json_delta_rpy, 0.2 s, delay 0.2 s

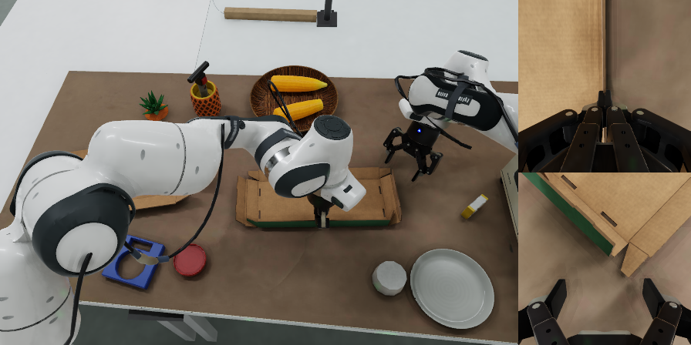R 589 -263 16, -35 26 -90, 66 75 -4, 84. L 416 -42 38, -9 0 -100, -99 -7 9, 3. Camera -4 16 949, 52 10 -85, 10 -99 -6

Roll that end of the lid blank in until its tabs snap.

{"right": {"position": {"x": -0.3, "y": -0.4, "z": 0.2}, "rotation": {"roll": -0.1, "pitch": 0.0, "yaw": -0.2}}, "left": {"grip": 0.00}}
